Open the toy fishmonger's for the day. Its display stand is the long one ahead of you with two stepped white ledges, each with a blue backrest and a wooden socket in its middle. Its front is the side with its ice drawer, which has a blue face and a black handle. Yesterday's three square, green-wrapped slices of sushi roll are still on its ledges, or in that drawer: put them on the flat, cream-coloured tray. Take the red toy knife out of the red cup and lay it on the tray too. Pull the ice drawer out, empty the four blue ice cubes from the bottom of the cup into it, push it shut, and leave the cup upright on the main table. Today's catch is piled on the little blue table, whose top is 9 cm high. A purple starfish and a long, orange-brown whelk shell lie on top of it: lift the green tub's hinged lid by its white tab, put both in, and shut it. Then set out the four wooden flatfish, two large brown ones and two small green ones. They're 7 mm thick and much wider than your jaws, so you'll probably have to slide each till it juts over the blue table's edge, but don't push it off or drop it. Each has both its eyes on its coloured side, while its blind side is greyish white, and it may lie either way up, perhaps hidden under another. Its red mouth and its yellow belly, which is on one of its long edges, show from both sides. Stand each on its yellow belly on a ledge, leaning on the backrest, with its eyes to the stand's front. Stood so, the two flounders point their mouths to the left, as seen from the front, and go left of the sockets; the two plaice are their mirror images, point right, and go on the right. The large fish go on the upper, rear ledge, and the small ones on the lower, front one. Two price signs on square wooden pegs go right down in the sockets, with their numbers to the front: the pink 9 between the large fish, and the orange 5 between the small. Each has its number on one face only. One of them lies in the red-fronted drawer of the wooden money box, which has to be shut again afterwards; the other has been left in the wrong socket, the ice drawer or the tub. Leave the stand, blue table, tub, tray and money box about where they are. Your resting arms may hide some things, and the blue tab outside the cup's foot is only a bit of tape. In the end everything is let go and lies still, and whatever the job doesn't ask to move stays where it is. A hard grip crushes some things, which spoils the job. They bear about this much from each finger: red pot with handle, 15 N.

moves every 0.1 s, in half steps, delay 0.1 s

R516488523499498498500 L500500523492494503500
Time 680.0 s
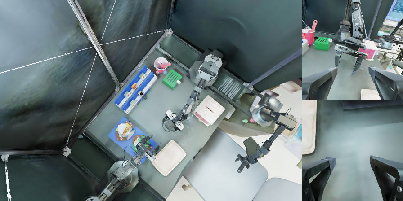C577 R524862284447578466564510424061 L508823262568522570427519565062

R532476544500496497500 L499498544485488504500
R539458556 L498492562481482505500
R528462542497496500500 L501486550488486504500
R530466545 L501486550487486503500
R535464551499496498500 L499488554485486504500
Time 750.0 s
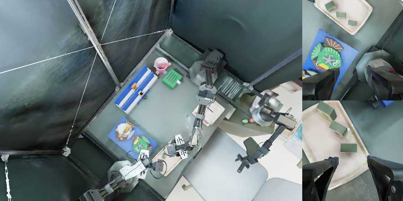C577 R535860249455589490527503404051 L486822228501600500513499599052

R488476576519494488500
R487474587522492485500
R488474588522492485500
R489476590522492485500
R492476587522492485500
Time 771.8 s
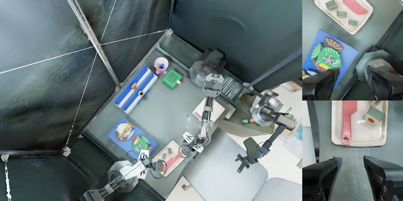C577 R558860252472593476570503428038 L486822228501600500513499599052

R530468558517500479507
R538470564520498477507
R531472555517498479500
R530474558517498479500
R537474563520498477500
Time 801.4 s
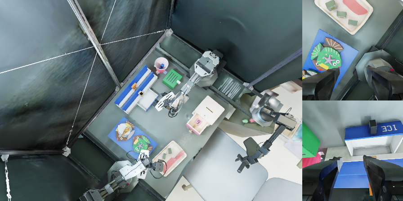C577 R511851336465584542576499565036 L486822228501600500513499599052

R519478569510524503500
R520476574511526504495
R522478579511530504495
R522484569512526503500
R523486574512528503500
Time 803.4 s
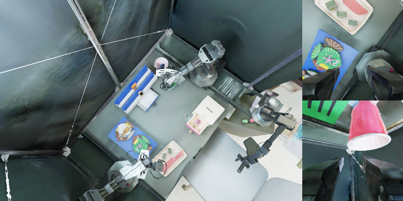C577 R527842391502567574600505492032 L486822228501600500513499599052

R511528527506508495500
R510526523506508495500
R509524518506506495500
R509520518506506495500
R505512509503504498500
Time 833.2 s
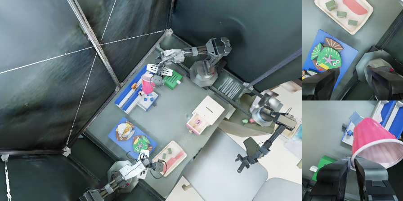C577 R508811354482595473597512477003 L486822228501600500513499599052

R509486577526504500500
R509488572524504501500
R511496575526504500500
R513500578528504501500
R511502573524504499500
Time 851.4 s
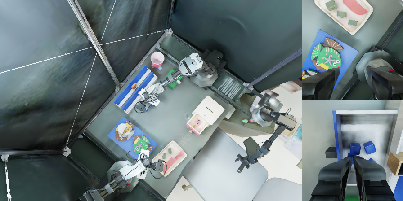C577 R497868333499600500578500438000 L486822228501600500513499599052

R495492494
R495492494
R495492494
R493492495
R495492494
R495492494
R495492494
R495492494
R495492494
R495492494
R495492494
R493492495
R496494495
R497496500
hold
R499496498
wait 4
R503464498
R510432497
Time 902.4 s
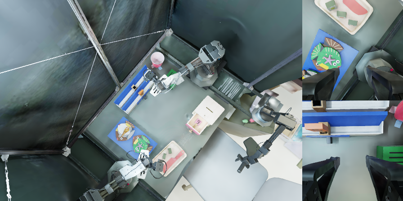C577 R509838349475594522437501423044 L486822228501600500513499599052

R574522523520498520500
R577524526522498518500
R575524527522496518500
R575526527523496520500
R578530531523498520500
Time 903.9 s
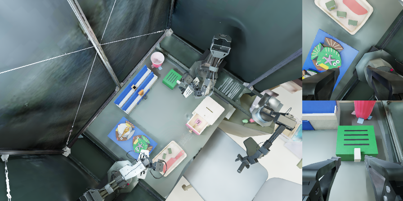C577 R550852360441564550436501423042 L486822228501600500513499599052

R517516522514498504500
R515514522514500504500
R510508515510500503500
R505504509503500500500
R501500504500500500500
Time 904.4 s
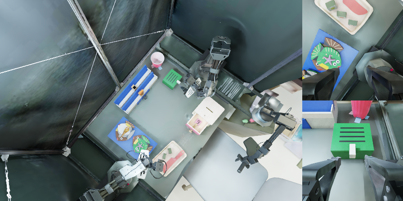C577 R553854361440561552436502423042 L486822228501600500513499599052

R501500504
R499502508
R499502508
R501502507
R499504508
R499502508
R499504508
R501504507
R500502510
R500502510506500501500
R500502510
R500504510506500501500
R500504510506500501500
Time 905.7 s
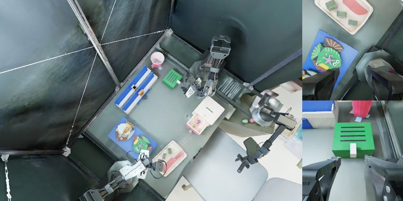C577 R553853360440562550436500423042 L486822228501600500513499599052

R500504510506500501500
R500504510508500501500
R500504510508500501500
R500502510506500501500
R499502508506500501500
R499502511507500502500
R500504510508500501500
R500502510507500502500
R499502511507500502500
R499504508506500501500
R500504510507500499500
R499502511508500501500
R488516527510500500500
R480524539511500501500
R477528546513500500500
R484530541513502500500
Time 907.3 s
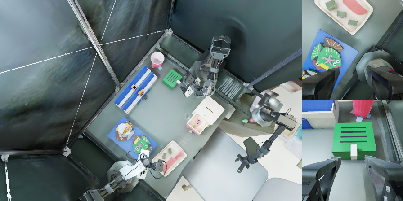C577 R551855362439562549437499423042 L486822228501600500513499599052

R488530533510502500500
R489528529510500500500
R493526526510500500500
R494522525510500500500
R499516524510502500500
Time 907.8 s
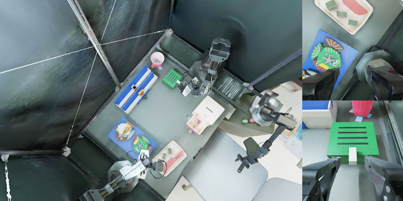C577 R548860364439561550437500423042 L486822228501600500513499599052

R501510517507502499500
R503508510504502499500
R504506505
R503506508503500500500
R502506509
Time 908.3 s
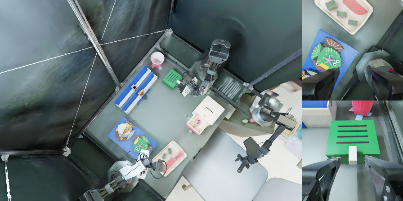C577 R548861364440562550436500423042 L486822228501600500513499599052

R501504507
R501504512507500499464
R501504512507500499464
R501502512507500499478
R502502509506500501494
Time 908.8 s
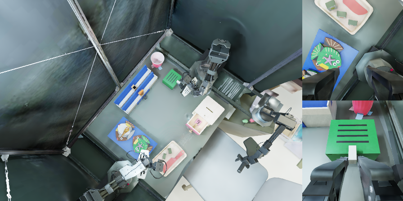C577 R548861364440562550436499423014 L486822228501600500513499599052

R501502512507500499494
R501504512506500501494
R501502512507500499490
R501504512507500499490
R500502510506500501490
R501502512506500501490
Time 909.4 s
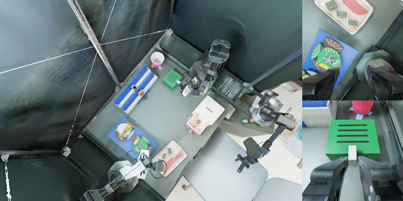C577 R548861364440562550436499423014 L486822228501600500513499599052

R501502512506500501490
R502502509506500501490
R500502510507500499490
R502502509506500501490
R500502510506500501490
R502502509506500501490
R500502510506500501490
R502502509506500501490
R501502512506500501490
R500502510507500499490
R502502509506500501490
R501504512506500501490
R500502510506500501490
R500502510506500501490
R500502510506500501490
R500502510506500501490
R500502510506500501490
R502502509506500501490
R501504512506500501490
R500504510506500501490
R502502509506500501490
R497482512494500489490
R494462515483500478490
R489452521476502473490
R486450521476504473490
R483452521476502473490
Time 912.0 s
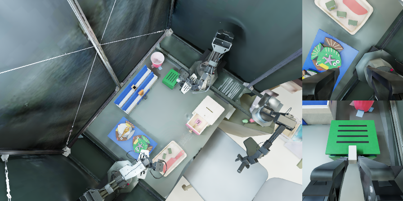C577 R548856365447573542438499422014 L486822228501600500513499599052

R479452522477502475490
R475454523477502475490
R473456524478502472490
R473462527479502470490
R471468528478504469490
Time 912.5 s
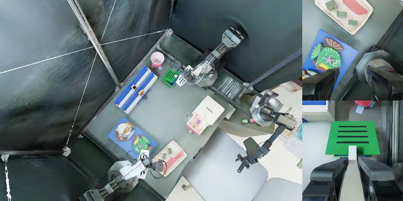C577 R544846370467591524439499421014 L486822228501600500513499599052

R468470528477504467490
R464472528475504469490
R462476530475502469490
R461478528474502467490
R459482529474502467490
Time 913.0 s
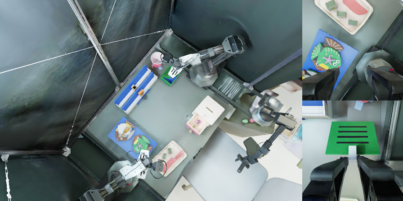C577 R538839376490599507439500421014 L486822228501600500513499599052

R459486532474504467490
R458490531472502468490
R459492532471502467490
R458496533471502467490
R459500532472502468490
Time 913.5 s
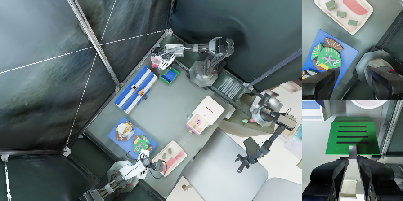C577 R530836383515598487439499421014 L486822228501600500513499599052

R472502522481500479490
R476504519482500481490
R477506516482500481490
R475506517482500481490
R483504514486500486490
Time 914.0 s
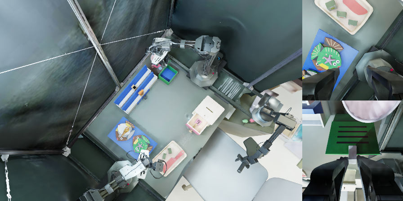C577 R524837387532591474439499421014 L486822228501600500513499599052

R489510506491500489490
R493516498495502494490
R493522495498502494490
R497526492497502492490
R495528491498502491490
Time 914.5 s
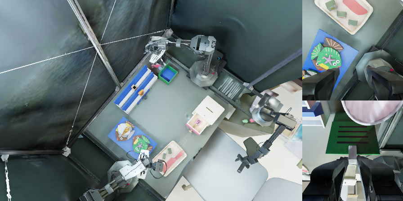C577 R523837388536588471438499421014 L486822228501600500513499599052

R494528489497500492490
R495528491498500494490
R495528491498500494490
R495528491498500494490
R497528490498500494490
R497528490498500494490
R495528491
R497530490498500494490
R497530490498500494490
R497528490
R496528488498500494523
R497530490498500494523
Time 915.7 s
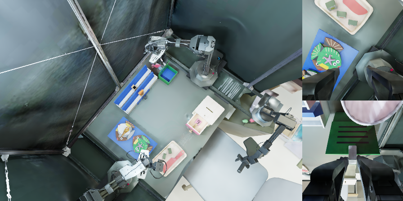C577 R522837388538588470438500421016 L486822228501600500513499599052

R500520490496500495517
R505512493
R505510496
R505508496
R508508497
R506510495
R508508497
R505508496
R506508495
R506508495
R506508495
R506508495
R508508497
R506508495
R506508495
R506508498
R505506496
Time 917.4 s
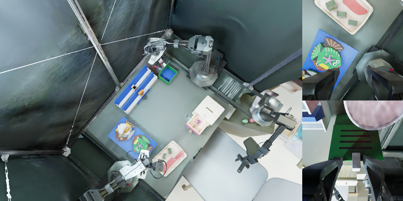C577 R521840387538587470438500421035 L486822228501600500513499599052

R503504500
R504504499
R504504499
R504504499
R503504500
R503504500
R503502498
R502502499
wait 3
R507500499508500507500
R511498501517500515500
R509494498517498515500
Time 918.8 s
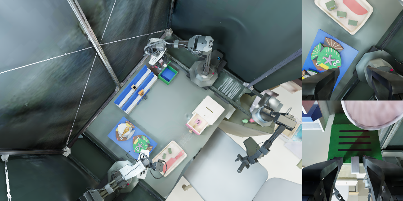C577 R522841387539587470438501422035 L486822228501600500513499599052

R506490501517496522500
R502492506520498525500
R499494508524498530500
R501496507525498531500
R495496504515498522500
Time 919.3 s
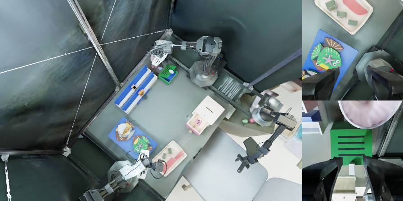C577 R524841388524596485438503422035 L486822228501600500513499599052

R493496501506498511500
R494498502
R496496501
R496496501502500503471
R496496501502500503471
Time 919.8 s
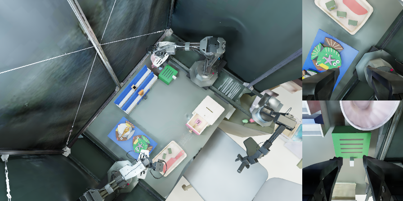C577 R524840388518598488438502421030 L486822228501600500513499599052

R497496500502500503483
R497496500
R497496500
R497496500
R498496501
hold
hold
R497496500
R497496500
R497496500
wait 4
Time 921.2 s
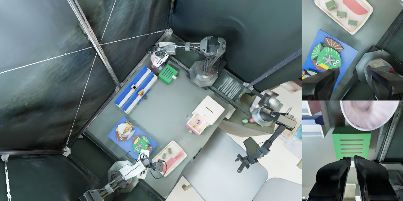C577 R523840388517598489438502421004 L486822228501600500513499599052

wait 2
R505484496510500513509
R511470489520500525509
R518476481526498533514
R521490478527498535509
R524504481529498533512
R525510483529498533508
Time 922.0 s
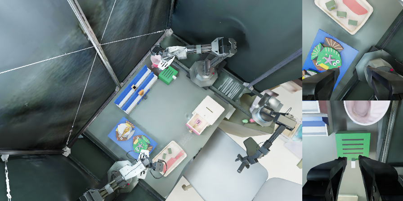C577 R526836385496600505437502422021 L486822228501600500513499599052

R524512481529496533512
R522516483529498533508
R522516483529498533511
R522518483530496532507
R522520483532496531500
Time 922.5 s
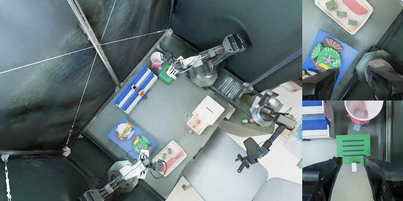C577 R532837380470592525435500424039 L486822228501600500513499599052

R523522484532496531500
R524528486535496528500
R524530486538496529500
R525532483538496529500
R525530483539496530500
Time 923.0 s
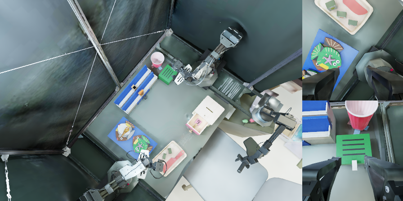C577 R539842374450575543434499425041 L486822228501600500513499599052

R523530484539496533500
R522530485538494532500
R513520494529494523500
R512518499524496517500
R510520503522500515500
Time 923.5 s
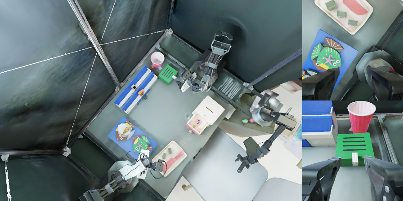C577 R544848370435553554435499424041 L486822228501600500513499599052

R510520500521498514500
R508516501520498512500
R508516504519498511500
R507512505515498509500
R505512509510498503500
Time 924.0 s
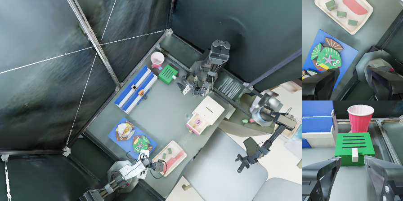C577 R546851368431543558435499424041 L486822228501600500513499599052

R504512515506498498500
R505512516503498495500
R504508515
R503504513
R500502510506500501500
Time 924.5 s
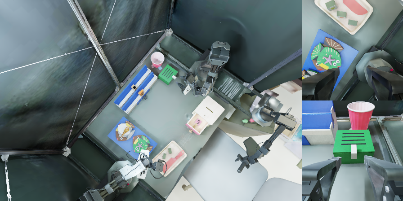C577 R547854368430543557437499423041 L486822228501600500513499599052

R500500513507500499500
R500500510507500499500
R500500510507500499500
R500500513508500501500
R499500511508500501500
R500500510508500501500
R500500513508500501500
R500500513508500501500
R499500511507500499500
R500500513508500501500
R500500510508500501500
R499500511508500501500
R499500511507500499500
R500500513508500501500
R500500513508500501500
R500500513508500501500
R500500510508500501500
R500500510508500501500
R500500513508500501500
R500500510507500499500
R500500510508500501500
R500500510506500501500
R487508526508500501500
R477514536511502501500
R474516541511502501500
R478520537510502500500
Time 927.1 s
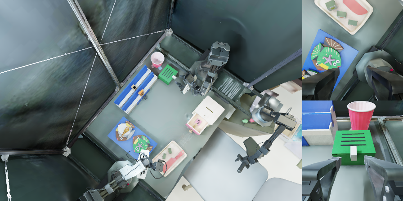C577 R545855370430543557437499422041 L486822228501600500513499599052

R484522531509502498500
R487520526509500498500
R491518525509500498500
R493516523508500501500
R495512522508502501500
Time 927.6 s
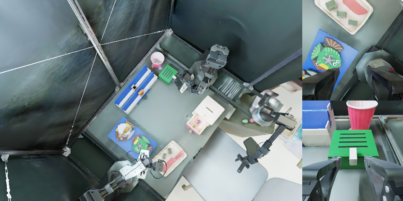C577 R541859373430543557437499422041 L486822228501600500513499599052

R498510514507502499500
R503508508
R504506505504500499500
R503504508
R502502506
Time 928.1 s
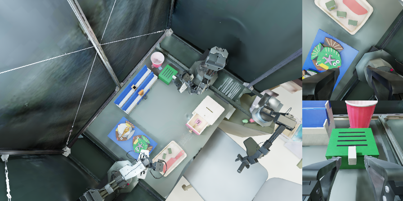C577 R541861374430542557436499423041 L486822228501600500513499599052

R502500509506500501466
R501500507506500501466
R502500509507500499479
R502500509507500499494
R502500509507500499494
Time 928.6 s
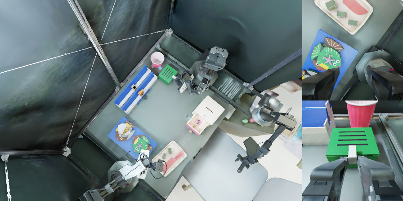C577 R541861374430543557437499423014 L486822228501600500513499599052

R502500509507500499494
R500500510507500499490
R500500510507500499490
R500500510507502499490
R502500509507500499490
R502500509507500499490
R502500509507500499490
R502500509506502501490
R501500507
R501500507507500499490
R502500509507500499490
R500500510507500499490
R502500509507500499490
R502500509506502501490
R501500512507502499490
R500500510507500499490
R501500507506500501490
R502500509506502501490
R502500509507500499490
R502500509507500499490
R502500509506500501490
R500500510507500499490
R502500509506502501490
R502500509506502501490
R502500509507500499490
R500500510507500499490
R501484504495502491490
R501470502484504480490
R500464500476504476490
